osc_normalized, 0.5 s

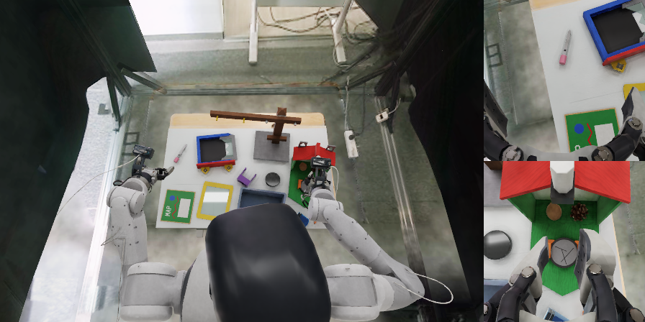R 419 -271 173, 76 -10 -64, -13 -99 0, 27. L 455 358 211, 79 -18 -59, -23 -97 -1, 126. Camera 29 17 1239, 39 1 -92, 0 -100 -1

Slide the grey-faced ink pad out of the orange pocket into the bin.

[0.129, 0.016, -0.412, -0.045, -0.277, -0.003, 0.85, 0.000, 0.000, 0.000, 0.000, 0.000, 0.000, -1.00]
